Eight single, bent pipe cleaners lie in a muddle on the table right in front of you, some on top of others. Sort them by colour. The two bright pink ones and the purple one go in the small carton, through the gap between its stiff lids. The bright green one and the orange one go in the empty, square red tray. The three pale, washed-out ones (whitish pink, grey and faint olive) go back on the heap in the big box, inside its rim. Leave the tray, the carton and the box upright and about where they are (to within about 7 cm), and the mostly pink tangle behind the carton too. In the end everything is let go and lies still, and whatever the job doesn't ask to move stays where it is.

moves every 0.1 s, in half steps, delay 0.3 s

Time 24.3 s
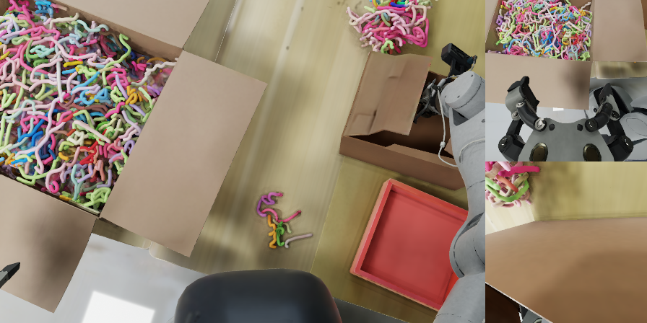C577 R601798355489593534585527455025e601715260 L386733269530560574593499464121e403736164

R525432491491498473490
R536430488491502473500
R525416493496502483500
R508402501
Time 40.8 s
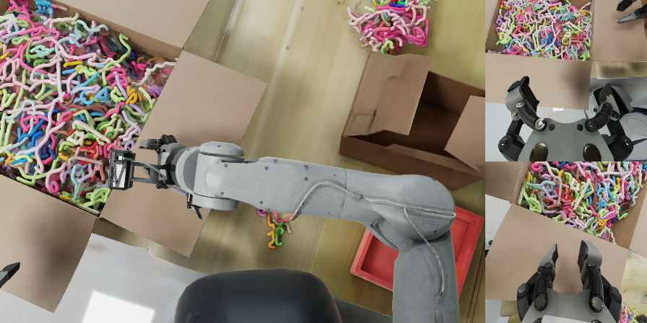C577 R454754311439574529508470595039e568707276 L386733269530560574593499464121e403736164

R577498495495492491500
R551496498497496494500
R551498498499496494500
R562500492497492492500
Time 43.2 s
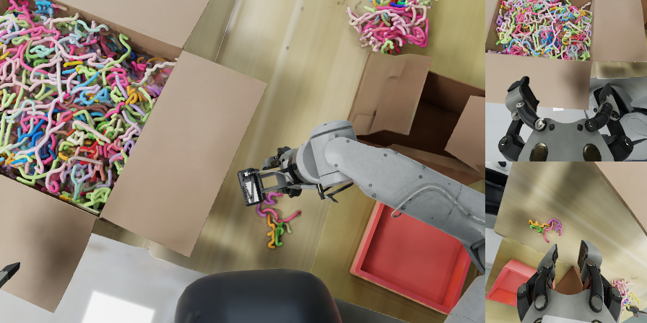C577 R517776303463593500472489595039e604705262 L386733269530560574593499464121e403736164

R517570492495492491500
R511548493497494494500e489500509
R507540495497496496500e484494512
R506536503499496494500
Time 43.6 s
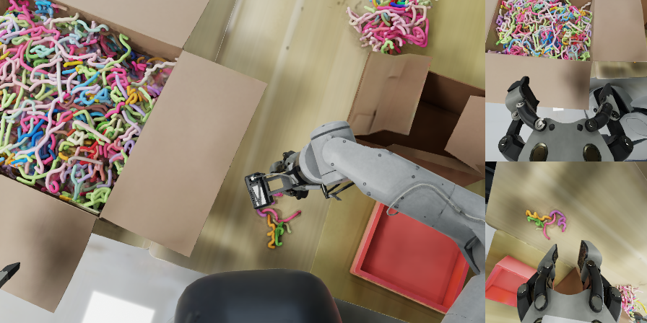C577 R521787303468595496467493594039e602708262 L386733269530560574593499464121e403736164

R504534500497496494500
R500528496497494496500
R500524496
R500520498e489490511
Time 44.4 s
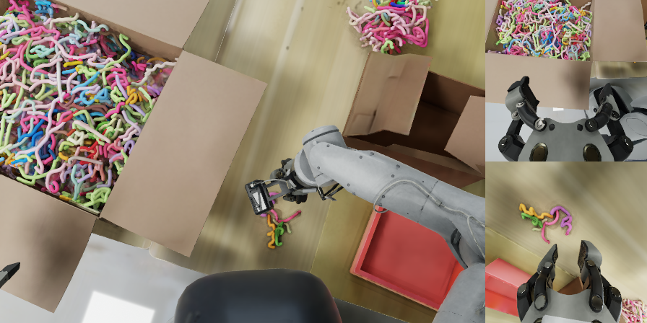C577 R522799302473596491463498593039e597709265 L386733269530560574593499464121e403736164

R500512498498498498500
R500508498e491488509
Re493486507
hold
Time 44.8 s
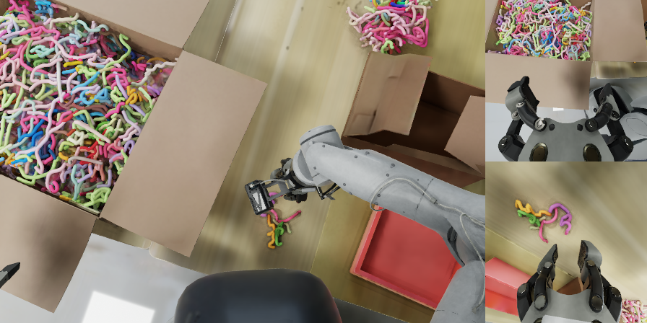C577 R522801303474596491462498592039e596708266 L386733269530560574593499464121e403736164

hold
hold
hold
R494528497
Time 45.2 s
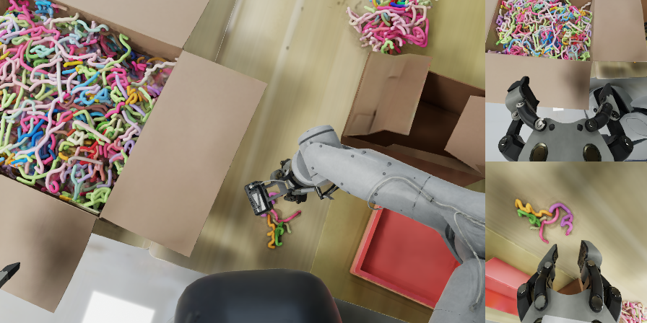C577 R522801302475596490461499592039e594708267 L386733269530560574593499464121e403736164

R487558494
R489548489
R489540489
R489542495e477506509
R491538491e476502511
R499526496
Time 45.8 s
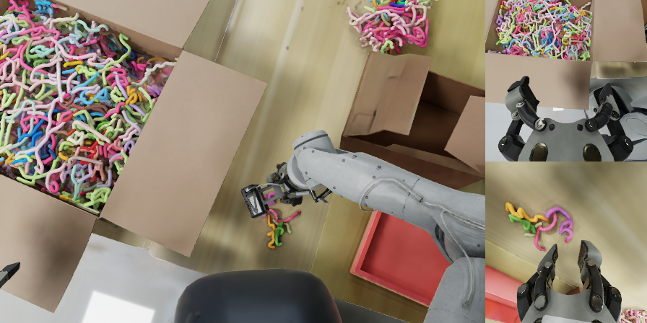C577 R520810302475596491462498592039e591711268 L386733269530560574593499464121e403736164

R498510502500500500461
R498506498500500500461
R500504498500500500475
R500502496500500500495
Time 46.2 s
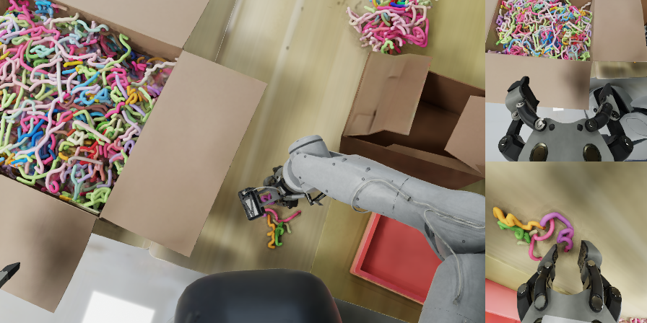C577 R519815302475596491462499592025e588712269 L386733269530560574593499464121e403736164

R500502496498500500495
R500502496498500500495
R500484498
R500466498
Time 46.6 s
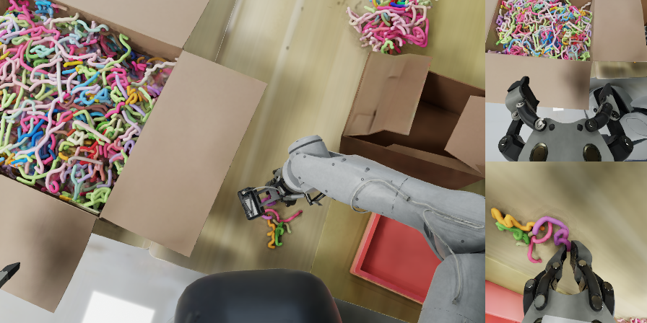C577 R519815301475596491462499592006e588712269 L386733269530560574593499464121e403736164

R511432509
R520410515e530432500
R531396524502516500495e539422493
R543394527502530498495
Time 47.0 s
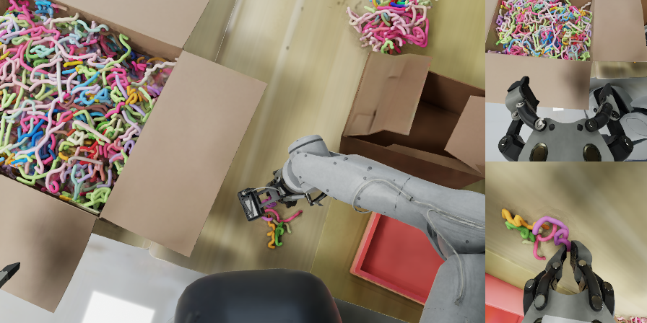C577 R519809300475596489462501592006e591708269 L386733269530560574593499464121e403736164

R547394530502536498495
R545392530502538500495
R543390529502538500495
R545392530500538500495
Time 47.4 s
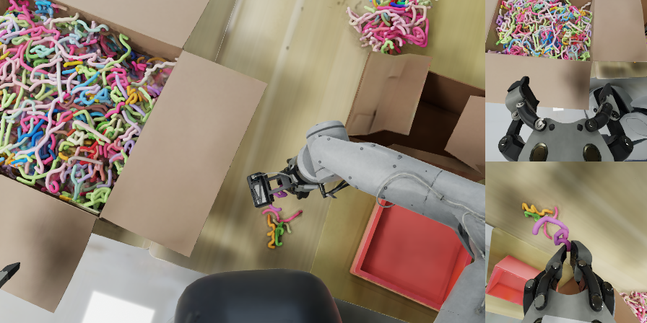C577 R526789304474596493479501598006e599695266 L386733269530560574593499464121e403736164

R543392529500536500495
R543392529502536500495
R541390529502538500495
R543390527502538500495
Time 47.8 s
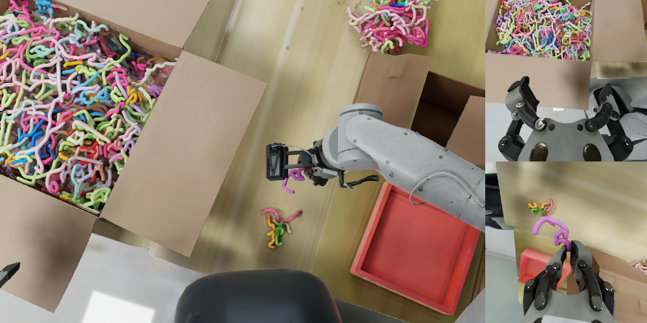C577 R535768308474597499507503600006e606685260 L386733269530560574593499464121e403736164

R526432519504520500495
R509474511504506500495
hold
hold
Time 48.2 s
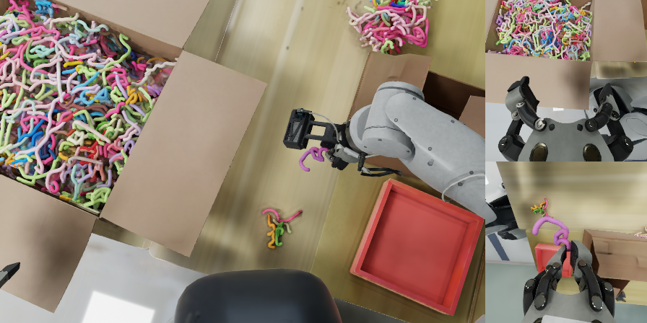C577 R542750313475597506530502596006e610679255 L386733269530560574593499464121e403736164

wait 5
R503500508500504500495e500502500
R514498530502516500495e500506504
R531494560506532499495e497512506
R552492585508546497495e497518510
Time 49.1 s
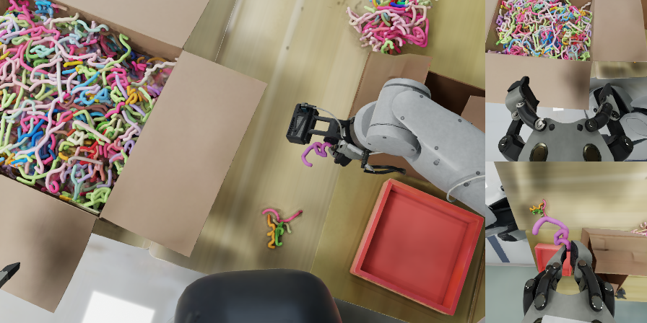C577 R543749313475597506531502595006e611678254 L386733269530560574593499464121e403736164

R571492597508560497495e495524511
R588496602506572499495e495528511
R605500596504578500495e495532511
R619506581502584502495e495534511
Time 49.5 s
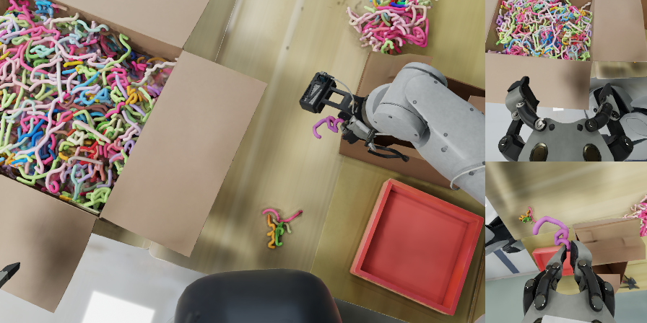C577 R553747329481596519560496580006e610681256 L386733269530560574593499464121e403736164

R627514562500588504495e495536509
R628524542495588505495e495536509
R622534523491584509495e493536509
R612540506491578509495e493534507
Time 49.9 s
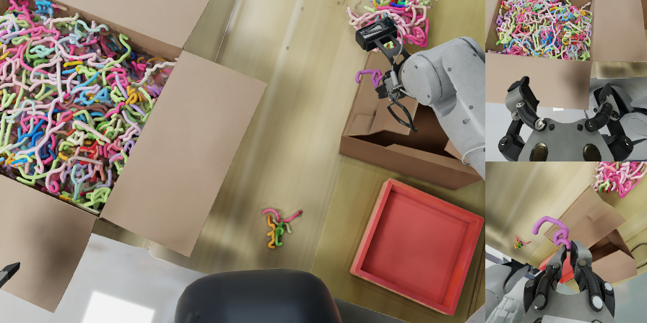C577 R577747347496596529595495529006e609687258 L386733269530560574593499464121e403736164

R596540494491570509495e496530503
R576538487491558507495e496524503
R556532487491542505495e496518503
R530522490494524503495e496512501
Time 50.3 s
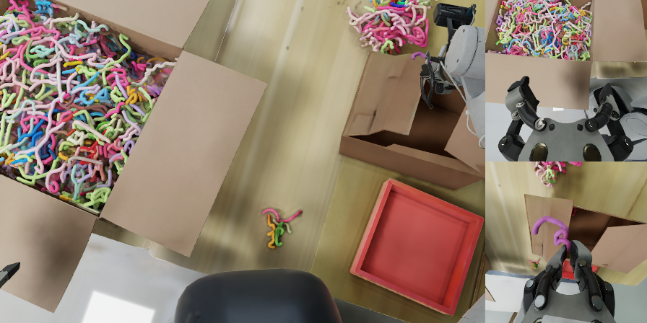C577 R600753350505597522596501472006e608693259 L386733269530560574593499464121e403736164

R511510495498510502495e500506500
R500504500
hold
hold
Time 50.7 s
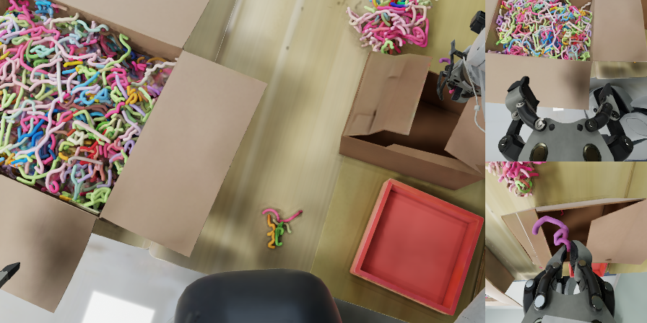C577 R607757348507598517588502453006e607696260 L386733269530560574593499464121e403736164

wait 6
R502530500
R502560500502498502495
R499578494
R501550494
R503548494
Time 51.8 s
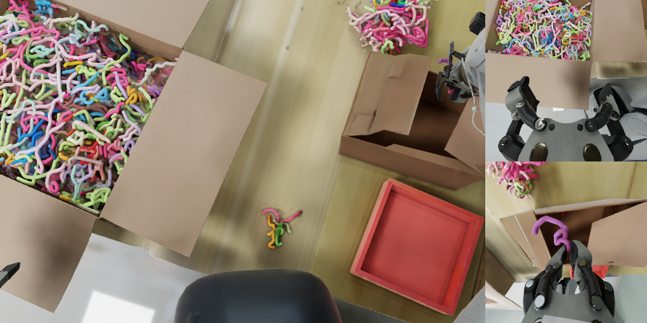C577 R607763349506598518588503453006e607698260 L386733269530560574593499464121e403736164

R500560500501498504495
R499578496
R501550494e494510503
R480548498499500508494e491510505
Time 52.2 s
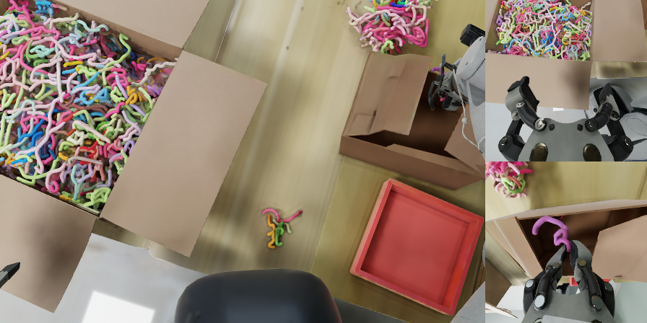C577 R607774348505598519589504454006e607703259 L386733269530560574593499464121e403736164

R472550513506500513494
R475540509504500513495
R484548502502500516495
R487558508507502521495
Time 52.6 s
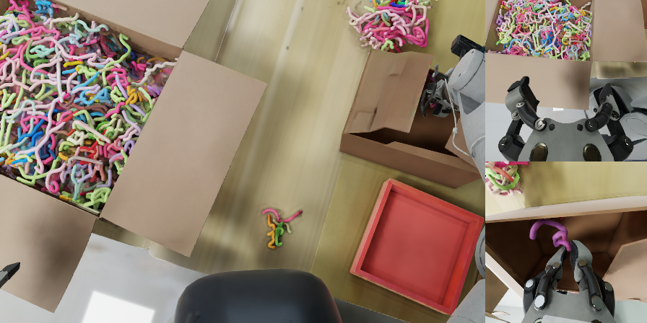C577 R604785350499598522588511454006e605708260 L386733269530560574593499464121e403736164

R494544499502502512519
R499516496500500504519
R496498501500500502514
hold
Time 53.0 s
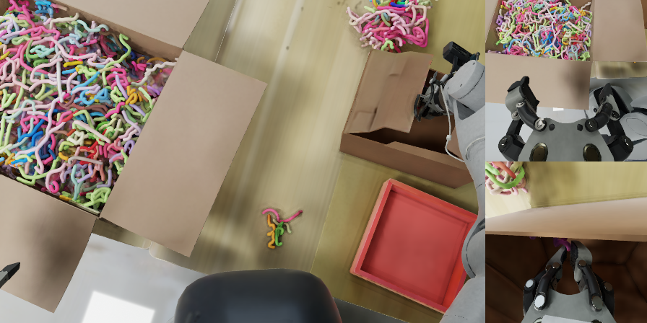C577 R602794350489596524586521454010e603712260 L386733269530560574593499464121e403736164

hold
hold
hold
R506472497497498490500
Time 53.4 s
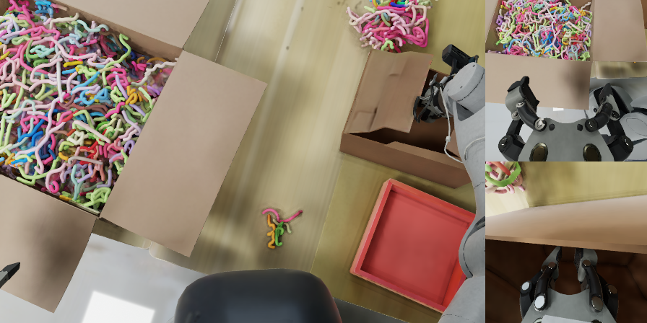C577 R601794350488596524586522454024e602712261 L386733269530560574593499464121e403736164

R513444494493498479500
R525428493495498477483
R538428489495498479483
R529416492496500485491
R512402501499502492500
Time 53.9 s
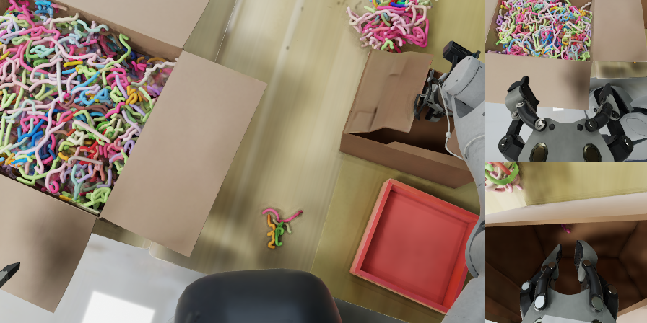C577 R603786349499598520588510454016e604708260 L386733269530560574593499464121e403736164

R501394506
R503396504500500496500
R505390505517500492524
R503384508534500488524
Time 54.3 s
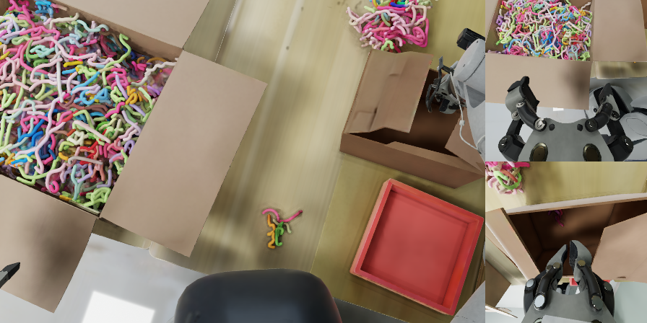C577 R607768347506598517588503453004e608700258 L386733269530560574593499464121e403736164

R506428501521500493514e537470460
R506476499506500499500e512482485
R506500499
hold
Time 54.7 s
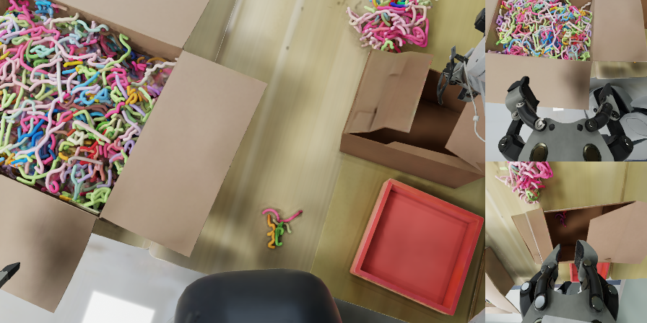C577 R607749348510595530589505454027e613693254 L386733269530560574593499464121e403736164

hold
hold
R500500504500496496500e500498500
R490504515504484486500e495498505
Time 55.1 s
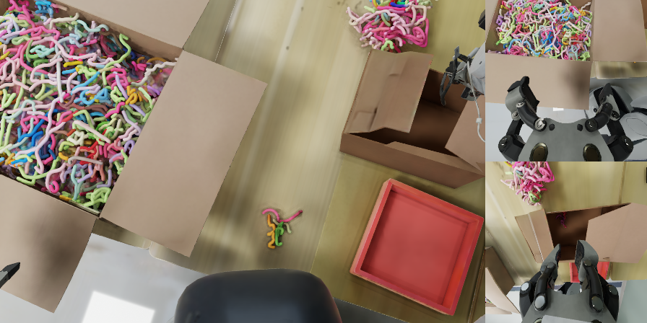C577 R607749348511595530588504454027e614692253 L386733269530560574593499464121e403736164

R474508531509466475500e491496511
R452514542510450465500e484492518
R429518552513436459500e477490523
R396522556513422457500e472488527
R365532546511410457500e468484528
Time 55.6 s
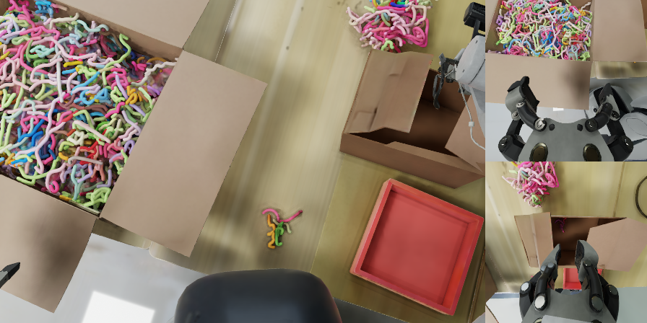C577 R604750354519590539596491474027e612691255 L386733269530560574593499464121e403736164

R336548526509400461500e466482530
R316568491504392466500e464480528
R307588448496390471500e462478528
R319606401485392476500e460478527
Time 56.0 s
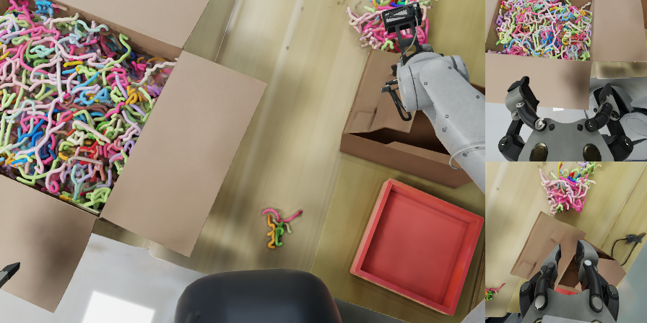C577 R578757363512580559586462533027e607688260 L386733269530560574593499464121e403736164

R344616360476396481500e461478523
R382618326468404484500e463478522
R425608307462416485500e464478518
R464590306457430487500e466478516
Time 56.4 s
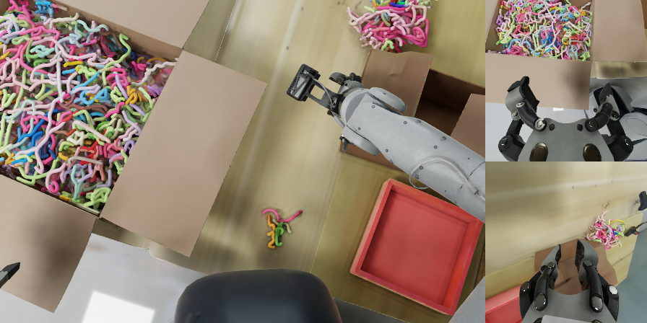C577 R541778345480585549529457586027e600684265 L386733269530560574593499464121e403736164

R494570320459442489500e470482512
R511550348465456492500e477484509
R518530387473470493500e483488506
R514514435485482494500e489492505
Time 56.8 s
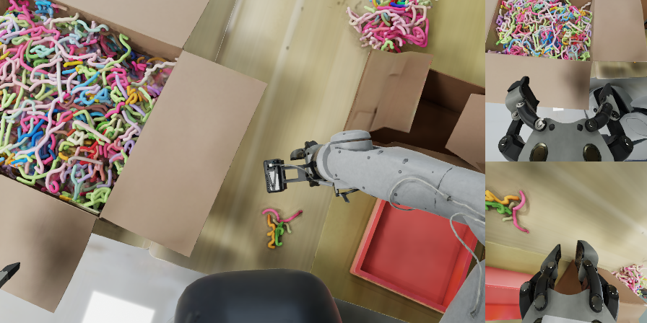C577 R532796306471595507475485596027e594680268 L386733269530560574593499464121e403736164

R507504477494494497500e494496501
R501502494
hold
hold
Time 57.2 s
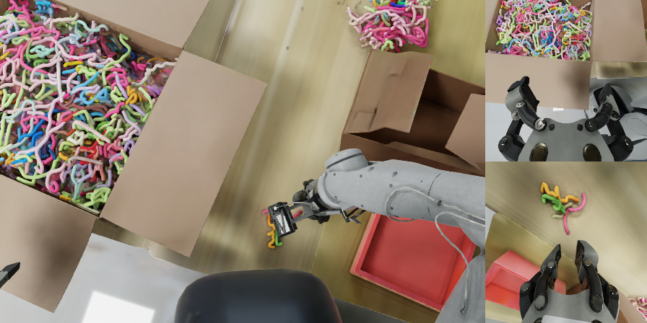C577 R534800290475596491462499592027e591678269 L386733269530560574593499464121e403736164

hold
R492530497
R485558492
R489550489
R489540491
R488542499
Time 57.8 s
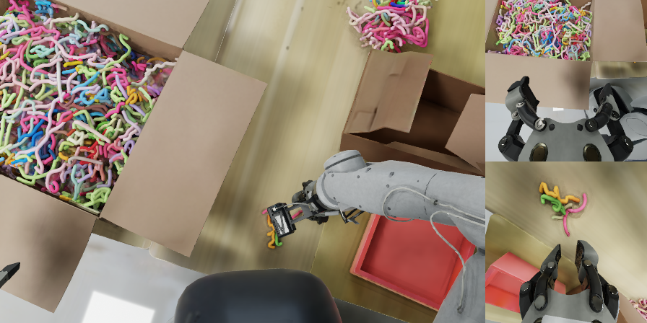C577 R533806290474596491462498593027e589681270 L386733269530560574593499464121e403736164

R491538495
R493526495
R494512497500498500473
R496504500500498500473
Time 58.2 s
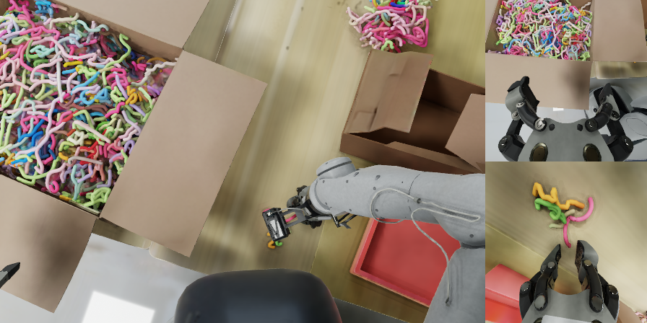C577 R531813289475596491462499593027e586687273 L386733269530560574593499464121e403736164

R498502502500500500486
hold
hold
hold
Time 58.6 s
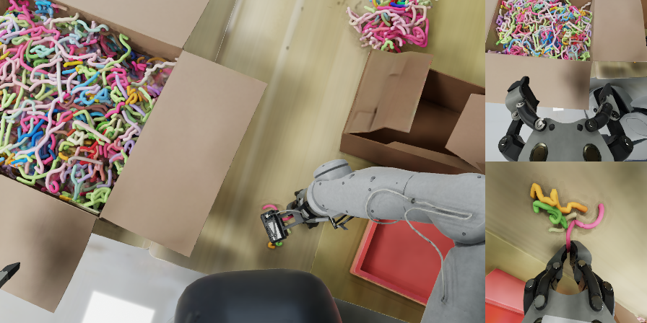C577 R531815289475596490462499592005e585688273 L386733269530560574593499464121e403736164

R500482500
R500464500
R509432507
R521412513
R531398526517500506496
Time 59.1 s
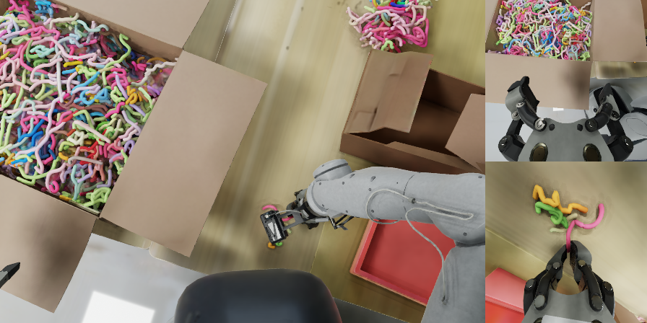C577 R531812288475596490461500592005e587685272 L386733269530560574593499464121e403736164

R538396535533502510496
R540394531537502513496
R538392531537502513496
R524434519521502509496
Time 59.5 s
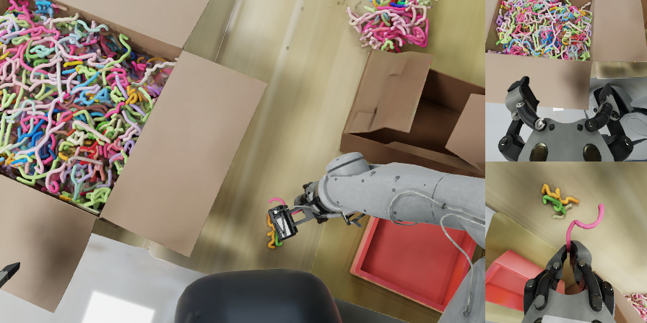C577 R536793292472596500461488591005e596674264 L386733269530560574593499464121e403736164

R507476507506502503496
hold
hold
hold
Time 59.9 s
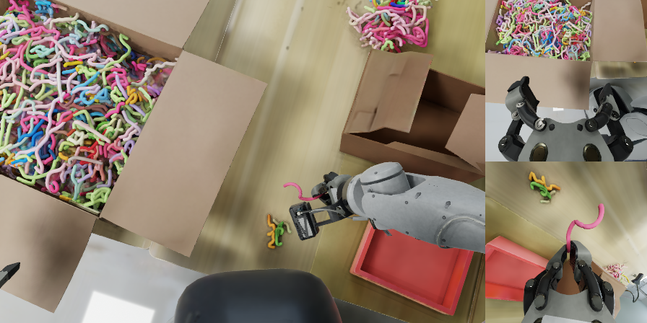C577 R541780296466593515463472588005e607666253 L386733269530560574593499464121e403736164

R500496516504504500496e502502500
R501486557512514501496e501508504
R502472611524528505496e501518508
R513456659532544506496e501526512
R531438687535560508496e500534516
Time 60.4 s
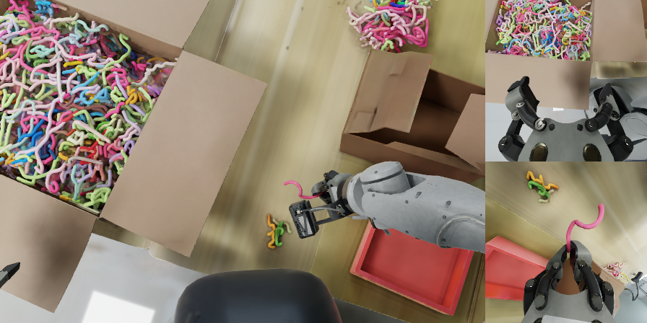C577 R541779301467592520466469589005e607667254 L386733269530560574593499464121e403736164

R558420701537574513496e502540516
R593412691532586516496e502546514
R629416665523598523496e504550513
R658432624514608530496e505552511
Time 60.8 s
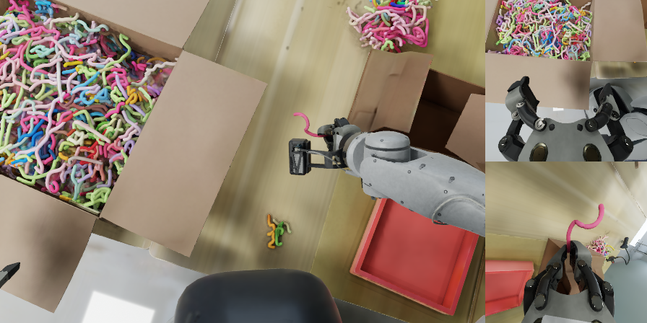C577 R547766338479581555506445583005e607673256 L386733269530560574593499464121e403736164

R678458576502614534496e503554508
R674490526491612541496e503554506
R658520481482610548496e506552503
R627542449475602553496e504548500
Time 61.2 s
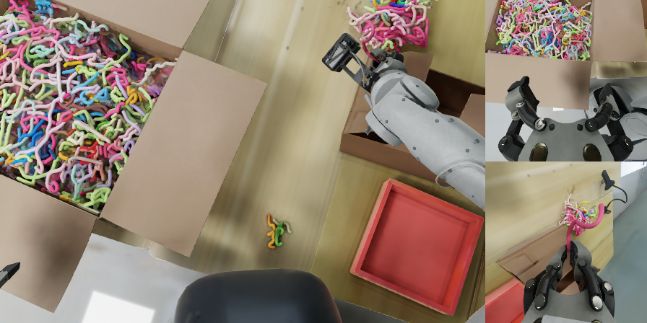C577 R578751365514573566570445546005e607683259 L386733269530560574593499464121e403736164

R591550433473592555496e504544499
R557550430473578553496e504538497
R532542439476562545496e502532496
R516532454481544536496e502524498
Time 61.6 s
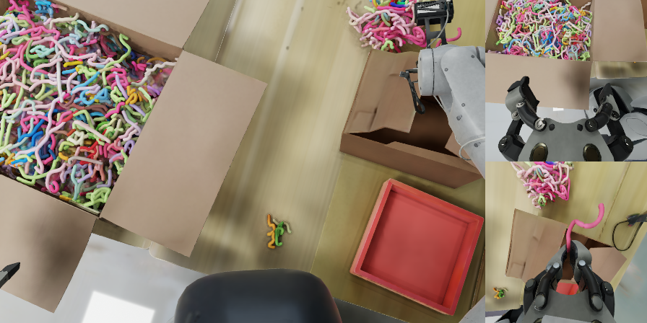C577 R603756356523590536597481485005e608691259 L386733269530560574593499464121e403736164

R505520472489526523496e502514498
R505510489495510507496e500506498
R502504496
hold
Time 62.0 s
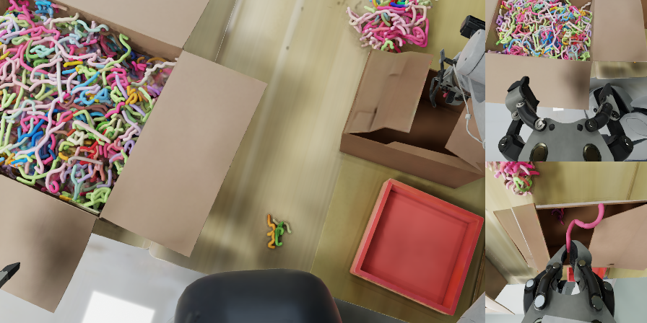C577 R606762347507598518589502454005e609696259 L386733269530560574593499464121e403736164

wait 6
R502530500
R502560500502500502496
R499560496
R501560494500500504496
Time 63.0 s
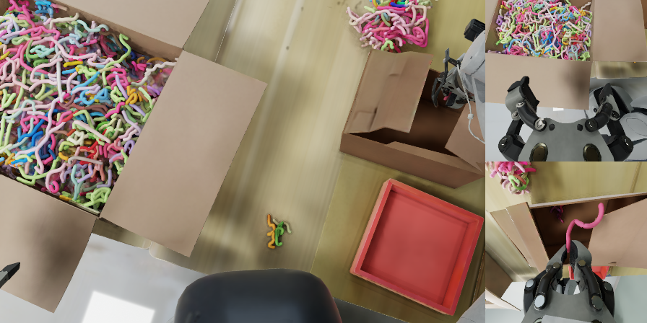C577 R607764347507598518589502454005e609698258 L386733269530560574593499464121e403736164

R502566498
R500558496
R481554504503498510496
R466556514506498517496
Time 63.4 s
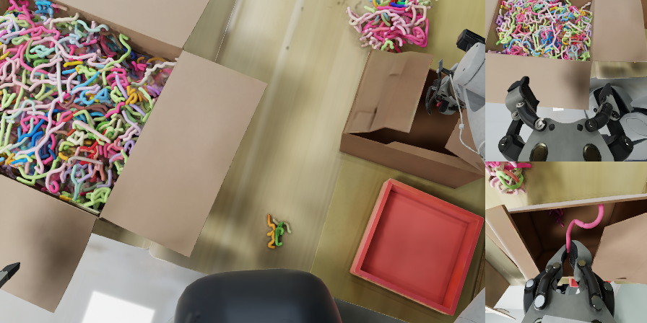C577 R607777347505598519589504454005e608703258 L386733269530560574593499464121e403736164

R475544507502500512496
R481546506504502515496
R487558508507502521496
R494544499502502514520
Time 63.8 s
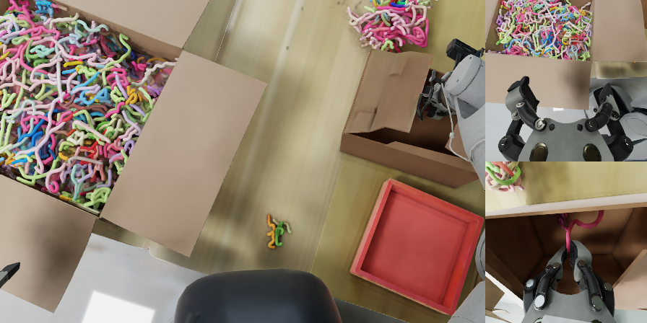C577 R602787348497598521589512455005e606709259 L386733269530560574593499464121e403736164

R500516496500504504520
R498500504502500500515
R498500502
hold
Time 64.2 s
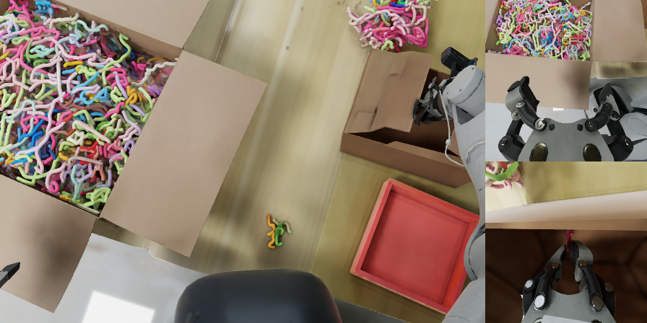C577 R601794349488596524586522455021e604713259 L386733269530560574593499464121e403736164

hold
hold
R506472497495500489500
R513446492493500479500
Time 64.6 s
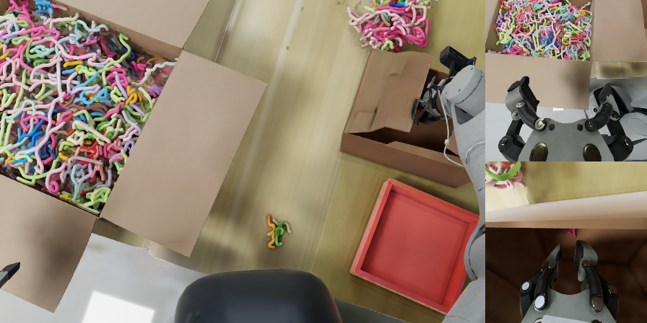C577 R601794349488596524587522455024e605712259 L386733269530560574593499464121e403736164

R523426495495498479483
R535426490494498481483
R527412497498500486491
R508400503501500494500
R499392506500500496500
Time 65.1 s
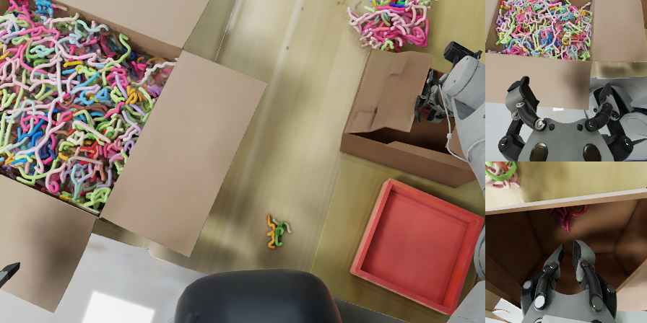C577 R606783346503598518589506454006e607706259 L386733269530560574593499464121e403736164

R501392506e504438502
R475414487500484496535e518444486
R456436464500470496535
R445464453498468498523
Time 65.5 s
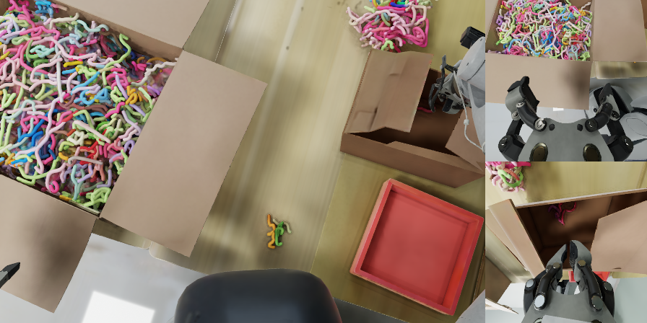C577 R606764346506599516588502453005e610698257 L386733269530560574593499464121e403736164

R449478455498472498506
R458486463498478498500
R456488462500476498500e517472478
R451492456498474498500e515470478
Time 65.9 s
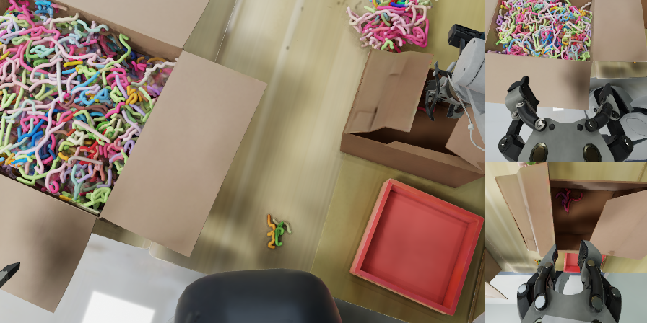C577 R596755337505599516596500473040e614691253 L386733269530560574593499464121e403736164

R461490461498478498500
R456492462500478500500
R449494457498474498500
R455494460498476498500e503478490
